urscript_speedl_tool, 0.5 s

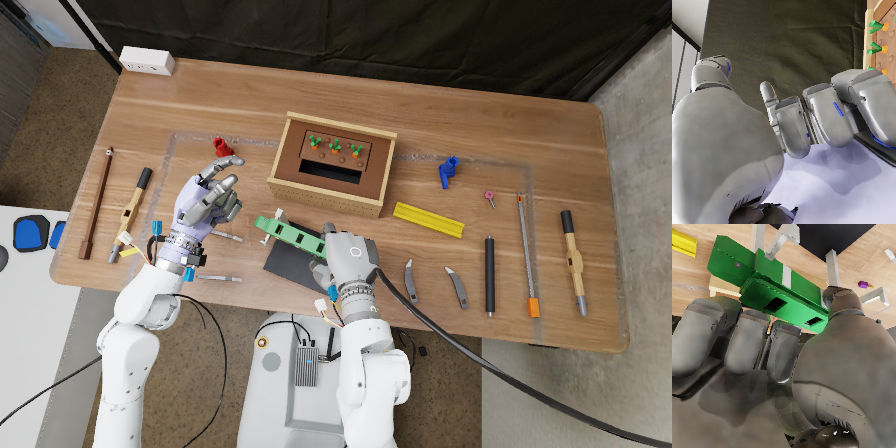R -32 677 133, -29 94 18, -42 4 -91, 27, tips -62 -142 230, -60 -180 231, -30 -142 132, -9 -145 128, 10 -152 121. L -171 553 244, 89 -40 22, 3 54 84, 40, tips -58 148 216, -57 198 218, -24 158 120, -4 160 116, 15 166 107. Camera 882, 0 96 27, 100 0 0

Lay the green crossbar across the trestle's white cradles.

speedl(in_tool([-0.003, 0.009, 0.024, -0.04, 0.13, 0.00]), a=5) # right
rq_move(255) # right
set_thumb([0.000, 0.000, 0.000]) # right
set_index([0.000, 0.000, 0.000]) # right
set_middle([0.000, 0.000, 0.000]) # right
set_ring([0.000, 0.000, 0.000]) # right
set_little([0.000, 0.000, 0.000]) # right
speedl(in_tool([0.000, 0.000, 0.000, 0.00, 0.00, 0.00]), a=5) # left
rq_move(145) # left
set_thumb([0.000, 0.000, 0.000]) # left
set_index([0.000, 0.000, 0.000]) # left
set_middle([0.000, 0.000, 0.000]) # left
set_ring([0.000, 0.000, 0.000]) # left
set_little([0.000, 0.000, 0.000]) # left
